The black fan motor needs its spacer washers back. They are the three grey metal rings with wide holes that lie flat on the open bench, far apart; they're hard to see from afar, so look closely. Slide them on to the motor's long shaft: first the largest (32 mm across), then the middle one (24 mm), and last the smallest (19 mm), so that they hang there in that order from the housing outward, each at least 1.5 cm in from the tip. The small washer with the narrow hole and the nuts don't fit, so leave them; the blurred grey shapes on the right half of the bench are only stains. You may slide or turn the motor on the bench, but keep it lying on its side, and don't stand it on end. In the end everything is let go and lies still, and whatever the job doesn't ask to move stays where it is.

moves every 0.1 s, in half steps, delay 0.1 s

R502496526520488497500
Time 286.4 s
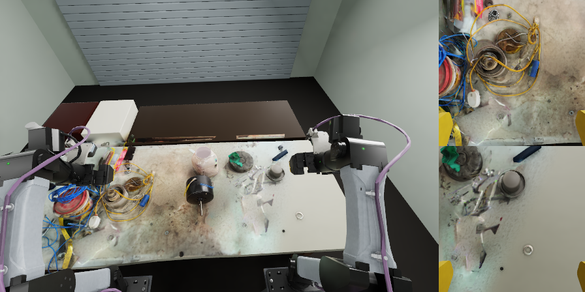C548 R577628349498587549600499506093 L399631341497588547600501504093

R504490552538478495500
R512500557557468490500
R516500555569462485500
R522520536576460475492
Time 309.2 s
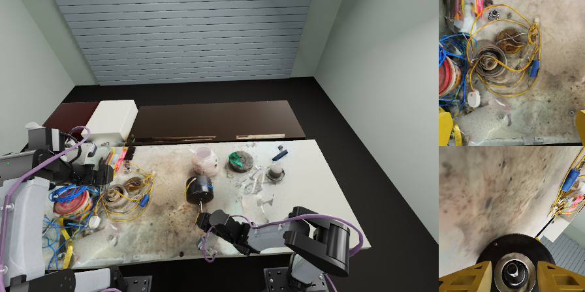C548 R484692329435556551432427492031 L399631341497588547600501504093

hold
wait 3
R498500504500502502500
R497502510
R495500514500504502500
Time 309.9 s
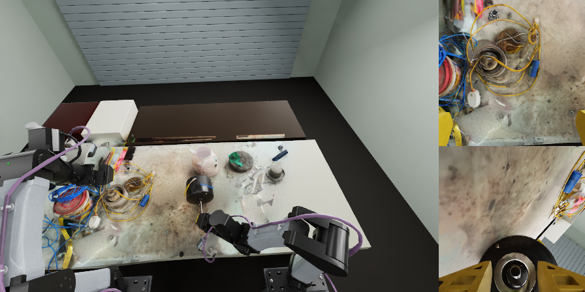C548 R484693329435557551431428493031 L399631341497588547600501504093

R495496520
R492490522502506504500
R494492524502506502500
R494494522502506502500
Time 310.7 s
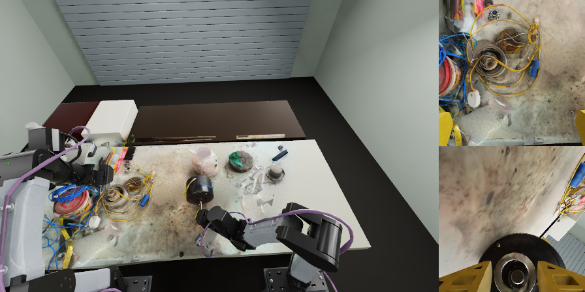C548 R483694334437557553431428495031 L399631341497588547600501504093

R496496522502506502500
R496494524502506502500
R496494524502506502500
R498498524502506502500
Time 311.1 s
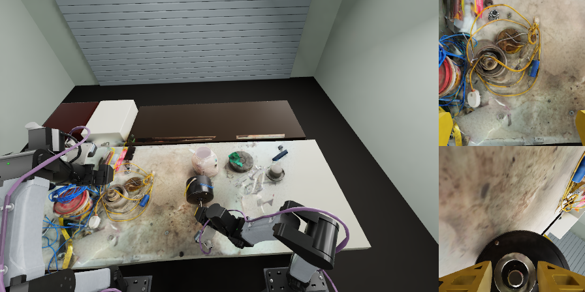C548 R482694336438557554430428496031 L399631341497588547600501504093

R498500522502506502500
R498500522502506502500
R496496524502506502500
R496494524502506502500
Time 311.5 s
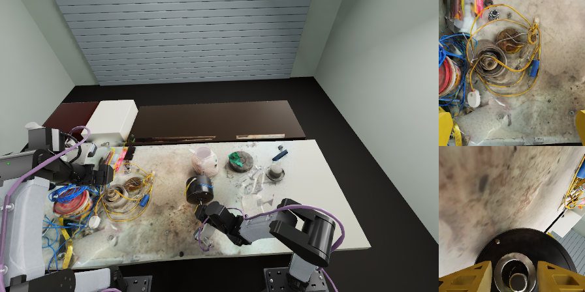C548 R482694339439558555430428498031 L399631341497588547600501504093

R498494522502506502500
R499496518502506502500
R501500514
R501500514
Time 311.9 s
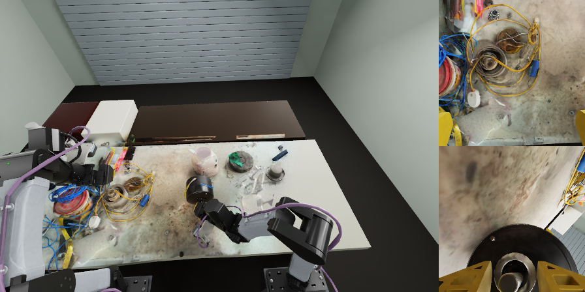C548 R481694341440557556431428499031 L399631341497588547600501504093

R503498512
R501496510
R501496508
R501496508
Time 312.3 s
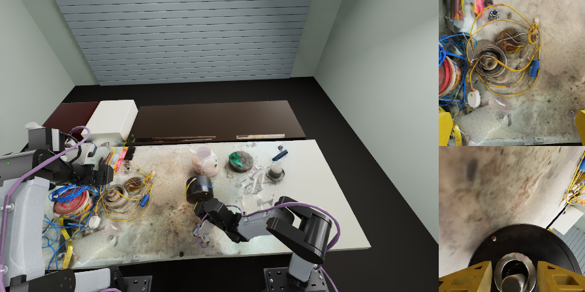C548 R481694342440557556430428499031 L399631341497588547600501504093

R501496508
R501496508
R502496506
R500496506
R500496504
R498496504
R498496502
R498494502
R498494502
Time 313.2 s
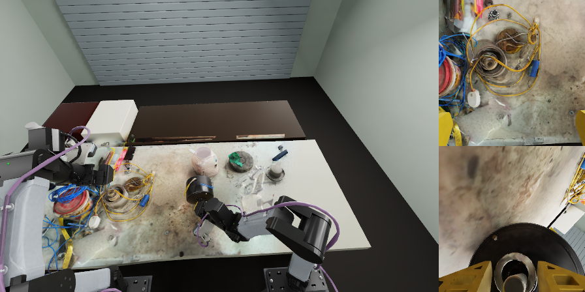C548 R481694342441557557430428500031 L399631341497588547600501504093

R500496502
hold
hold
hold
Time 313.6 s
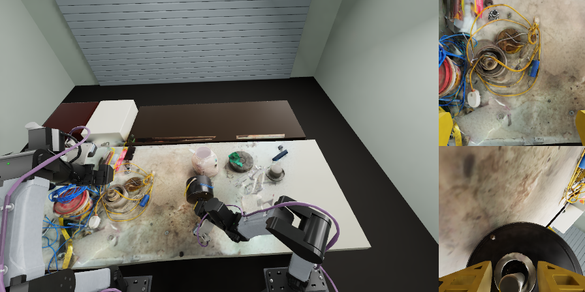C548 R481694342440556557431428499031 L399631341497588547600501504093

hold
hold
R500500500500500500514
R500500500500500500514
R500500500500500500509
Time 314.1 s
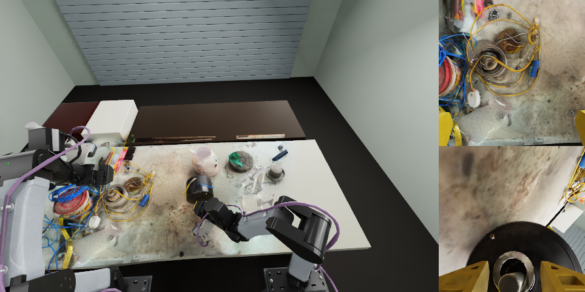C548 R481694342440556557431428499039 L399631341497588547600501504093

hold
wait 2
R509494487498498502500
R518488473
R540490439486490503500
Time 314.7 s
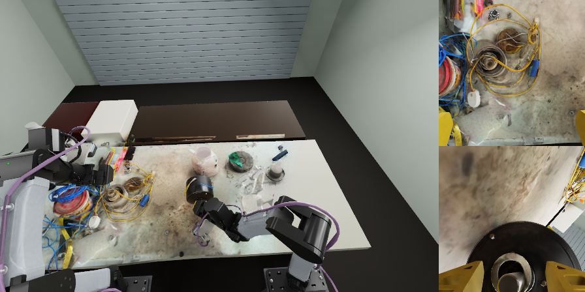C548 R481694342440556557431427499044 L399631341497588547600501504093

R561494406476484504500
R594514390446484504500 L499502510512524507500
R614538382420486502500 L499504520523546514500
R619548404404498503500 L491522515537566523500
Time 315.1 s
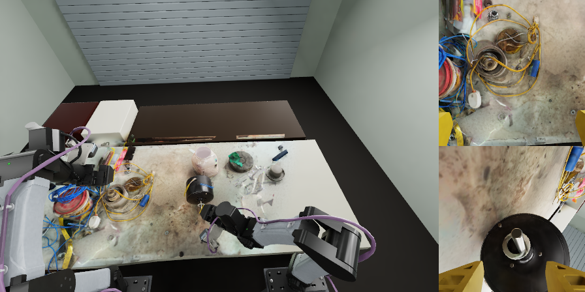C548 R489689335436556553435424502044 L399631341497588547600502502093

R614552418398506503500 L485528509548578529500
R598548423397510505500 L479548491557584542491
R588542422399514509500 L475560482562588554491
R576526421403516515500 L476580470564582565483
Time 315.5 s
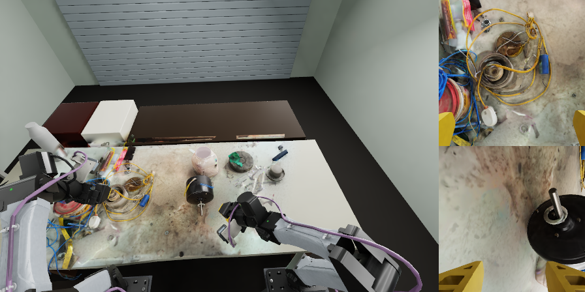C548 R508690331435568534445427540044 L394644337504582558595515472087

R566510422406520520500 L476584466565578573488
R555498428410522524500 L483596463561566574482
R547488433414522528500 L485602461555556576488
R536486446418524526500 L490616467537538545482
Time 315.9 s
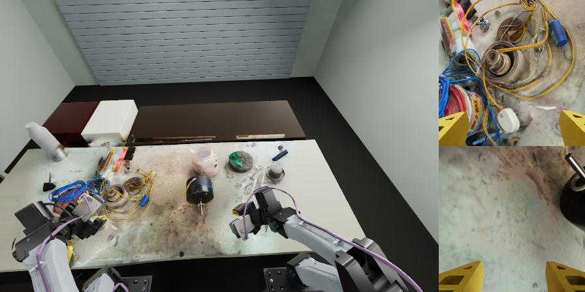C548 R519692329433572521459441569044 L390664326502570571579542456067

R531488454424524527500 L490626471521524511488
R519508459427516519500 L497608486500510472491
R513530461429510513500 L505592490486500445500
R501544462435504508500 L508556503486498447500
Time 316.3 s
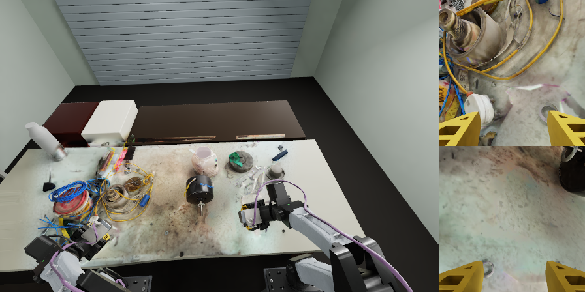C548 R526691330429570512480464591044 L388690317506568573576545452048

R496546464446500504500 L504534506491498457500
R494532470460498503500 L493508510498498476500
R496522476470498502500 L493500508497498482500
R496506476480498505500 L498494506501498488500
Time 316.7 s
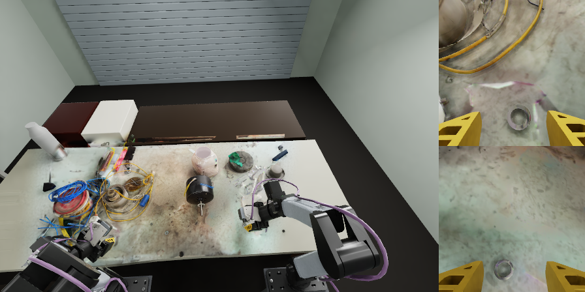C548 R527700329431572499481483597044 L389700316522573565583522449047

R496498474484498505500 L500490506503498490500
R496496474484498505500 L502490504503498492500
R496496474486498505500 L502490504503498492500
R496496474486498505500 L502488504503498492500
R496496472484498505500 L502488504503498492500
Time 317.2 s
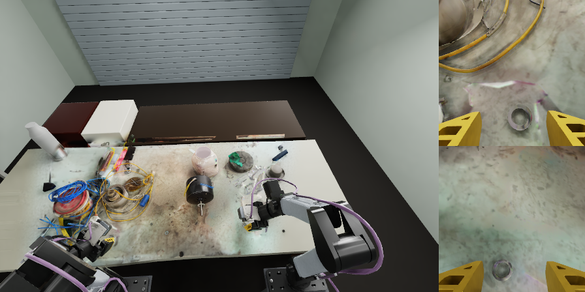C548 R527701330431573498481485597044 L389700317523573565583520448047

R496496472484498505500 L504490504503498492500
R496496474486498505500 L508494501503498490500
R497498480488498505500 L510496501503498490500
R499498486492498503500 L508496501503498492500
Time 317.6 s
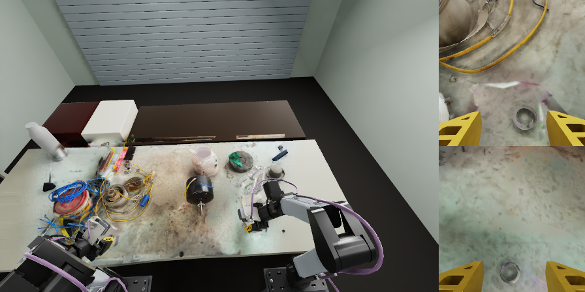C548 R527700328430572495481489598044 L388699317523572565584520449047

R499500492 L506496502
hold
hold
hold
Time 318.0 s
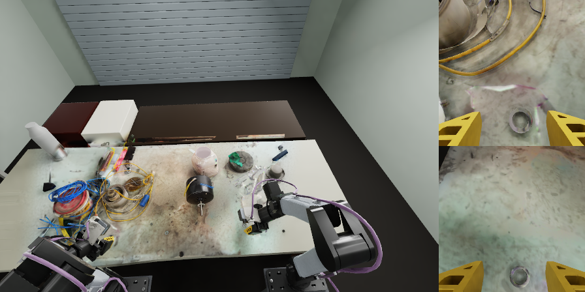C548 R527700326429570492481492598044 L389699317525571566585518450047

hold
L500512500496500498500
L502522498494500494500
L502524498494500494500
L496524500494502494500
L492522503494502494500
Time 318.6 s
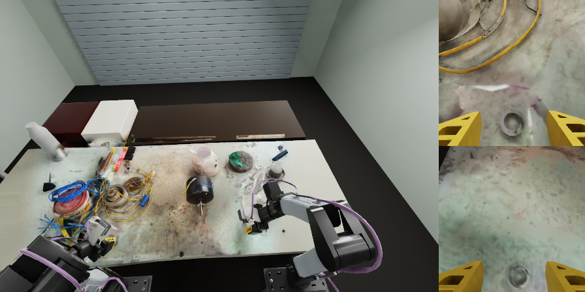C548 R527700326429570492481492598044 L390701317529571564586511450047

L490522503494502494500
L488516505
L490516503498502498500
L490518505496502498500
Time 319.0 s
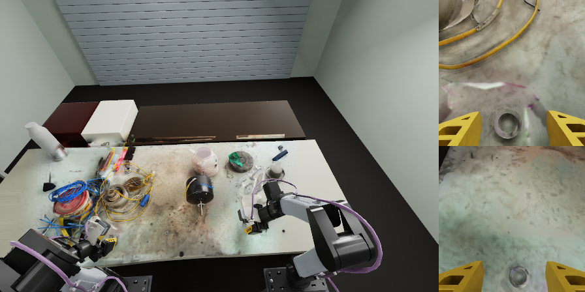C548 R527700326429570492481492598044 L390703316533571562586503450047

L490518503
L490514503498502500500
L490510503
L492508503
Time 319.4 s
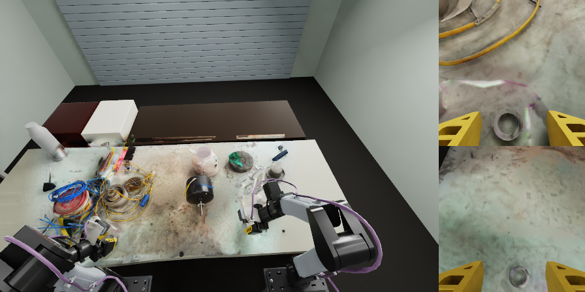C548 R527700326429570492481492598044 L390705317537571561586498450047

L494506502502502506500
L494506502502502506500
L494506502502502506500
L496506502
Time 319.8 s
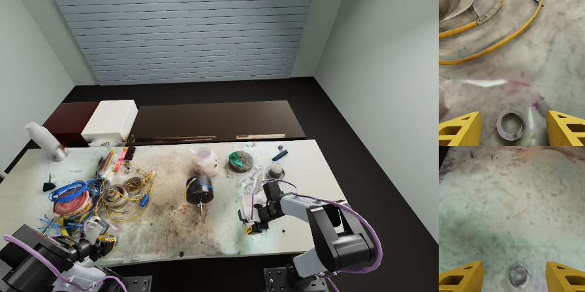C548 R527700326429570492481492598044 L390705317537571561586498450047

L498506500
L500506498
L504506498
L504504496
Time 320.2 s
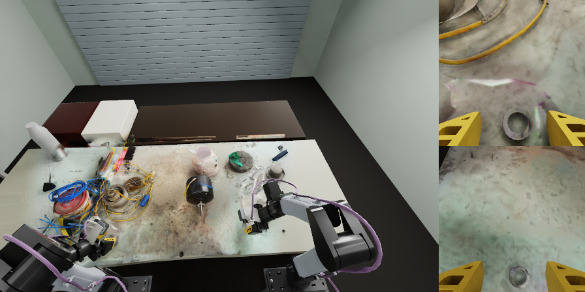C548 R527700326429570492481492598044 L388706317535571561586501450047

L504504496
L506504496
L506504496
L506504496
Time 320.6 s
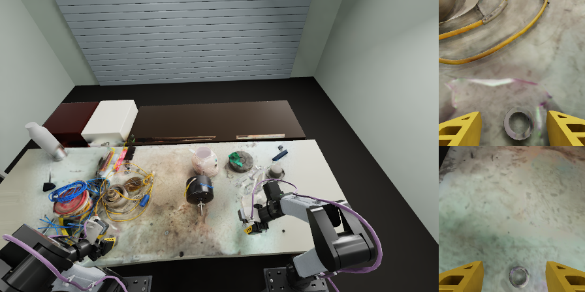C548 R527700326429570492481492598044 L388706317535571561586501449047

L504502496
L504502496
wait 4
L500502500498500498500
L500504500
L500504500496500498473
L498504498496500498473
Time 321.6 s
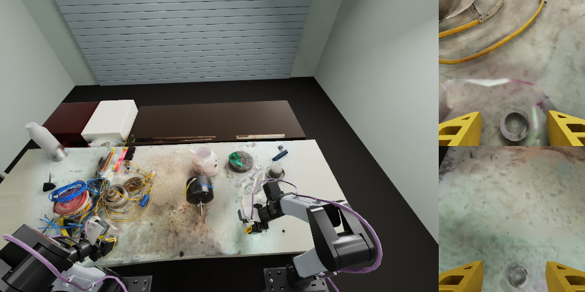C548 R526700326429570492481491598044 L389706317536570561586500449040

L496504498496500500486
L496504498
L496504498
L496504498
L494492498501500508507
L494480498505500516500
L494466500510500533500
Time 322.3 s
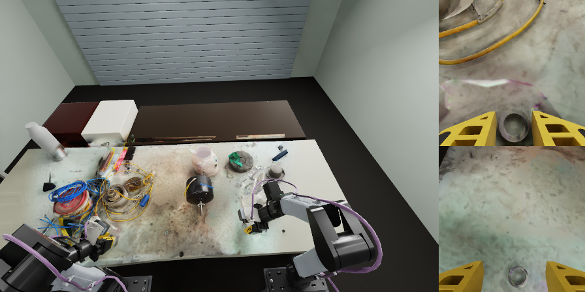C548 R527700326429570492481491598044 L389706317536571561586500449023

L496452502517502545500
L496446506520508560500
L497448510521514570500
L505456518521522576500
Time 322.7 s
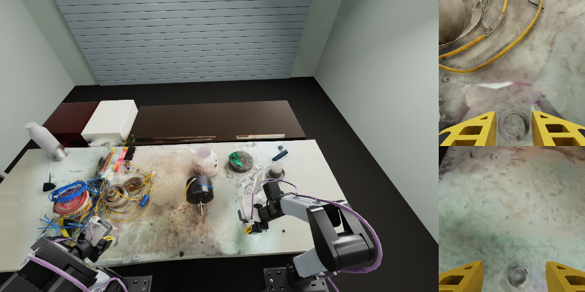C548 R527700326430571492481491598044 L390699316520572566582525448023

L508464525521528580500
L514470535521534578500
L515472543523538578500
L523468550527540574500
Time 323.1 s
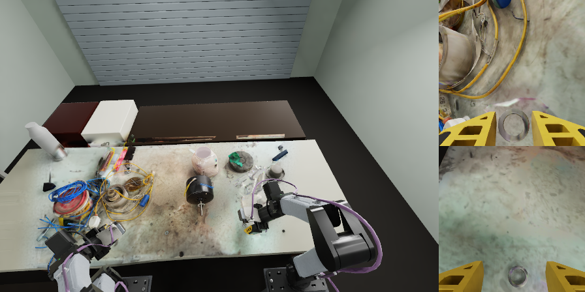C548 R527700326430571492481491598044 L396695319506570571555557439023

L526462556531540572500
L538452561537542569500
L546444563543542567500
L562436562550542560500
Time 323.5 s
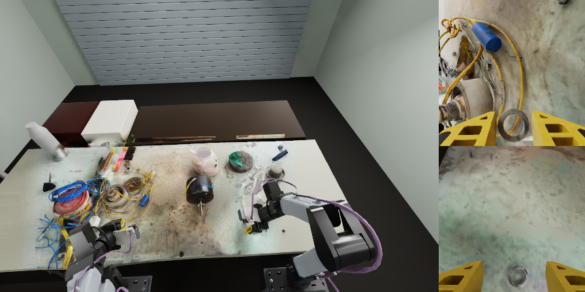C548 R527700326430571492481491598044 L407693326508564577515575436023

L572428561554540556500
L592418555557542548500
L607410549559542540500
L624408535558542532500
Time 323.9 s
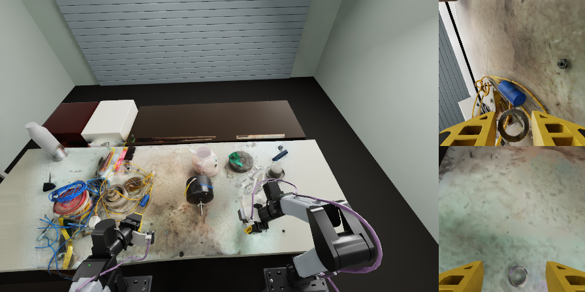C548 R527700326430571492481491598044 L426690330522554581474583451023

L635410525552540526500
L646418510547538523500
L652412506547534517500
L660404503547530511500
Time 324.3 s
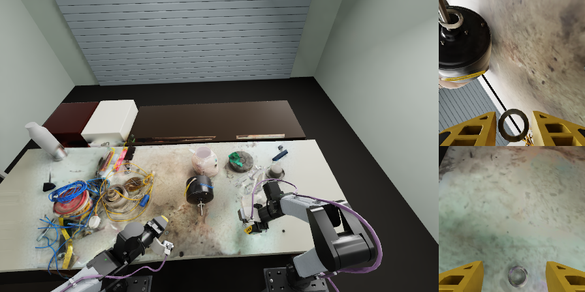C548 R527700326430571492481491598044 L451691325541554574443578474023

L670404500546526505500
L660434503538518505500
L644466510530510506500
L597478541520494501500
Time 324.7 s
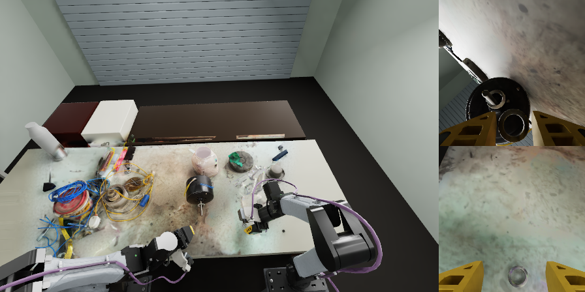C548 R527700326430571492481491598044 L475693318547558566424565498023

L562480566512484495500
L535466567509482487500
L526464556507484484500
L525458538509490485500
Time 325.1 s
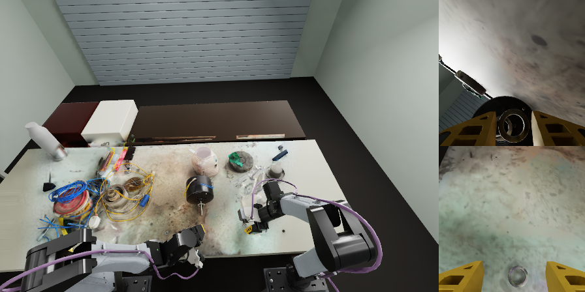C548 R527700326430571492481491598044 L482698322540562567418557496023

L528460528509494485500
L526460524509494485500
L524462524509494485500
L524460524509494485500
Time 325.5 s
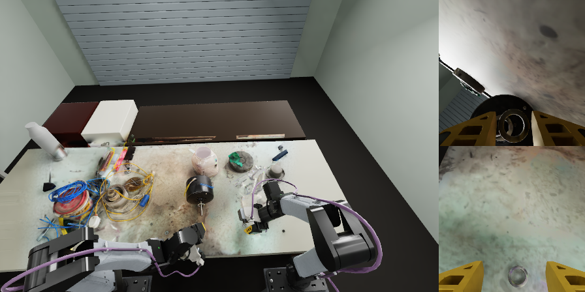C548 R527700326430571492481491598044 L482698324539562568418557495023

L524460524509494485500
L521464521507496484500
L513474515507496488500
L507482509505496492500
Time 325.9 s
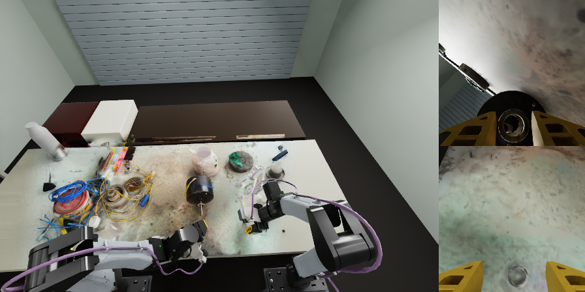C548 R527700326430571492481491598044 L484695326541560569420560495023

L506488504502498494500
L506490502
L504494500
L502496500
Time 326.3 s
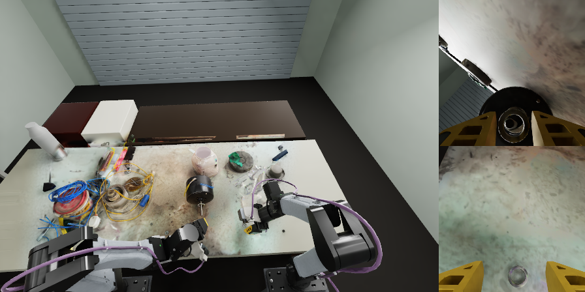C548 R527700326430571492481491598044 L485693327541558571421562495023

hold
hold
L502496504
L502496506500498498500
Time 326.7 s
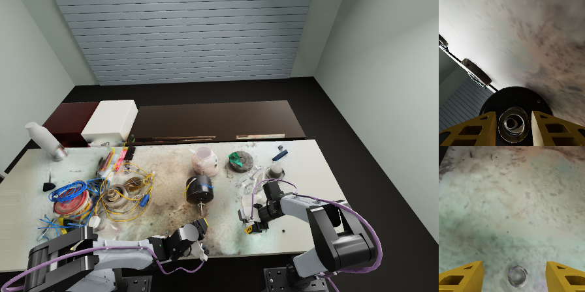C548 R527700326430571492481491598044 L485693327541557571422562495023

L501498510
L499500512
L499502514500496500500
L499506512
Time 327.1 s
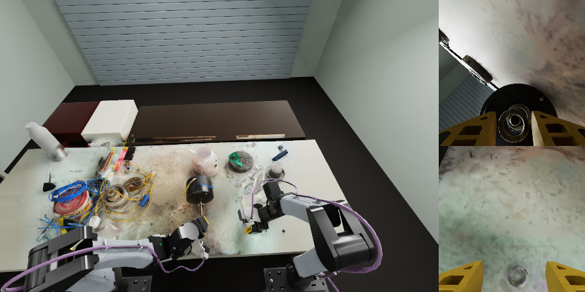C548 R527700326430571492481491598044 L485692328541556572423564494023

L499508508
L496512504
L496514502
L498514500
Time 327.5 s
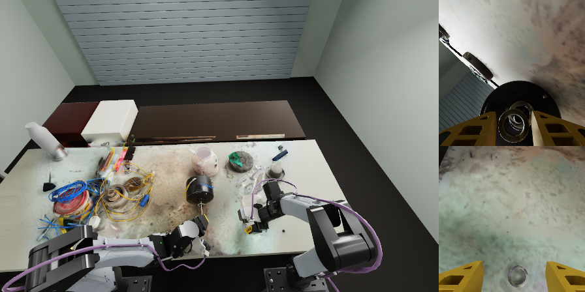C548 R527700326430571492481491598044 L486691329541555573424564494023

L498514500
L496514500
L496510500
L498506500
L500504498
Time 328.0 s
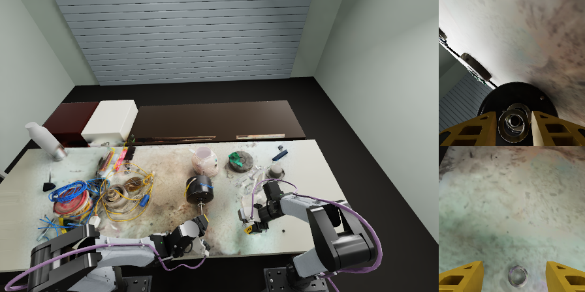C548 R527700326430571492481491598044 L485692330540556572423564493023

L500504498
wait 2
L500502502500500502500
L500504506
L499502508500498502500
L501500510
L503496514500496500500
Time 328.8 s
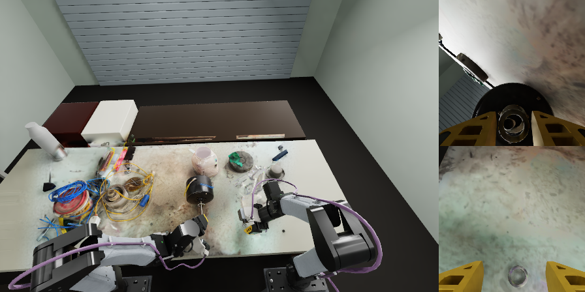C548 R527700326430571492481491598044 L485693330539557572422562492023

L501498516
L501498516
L499500516500496502500
L501500516
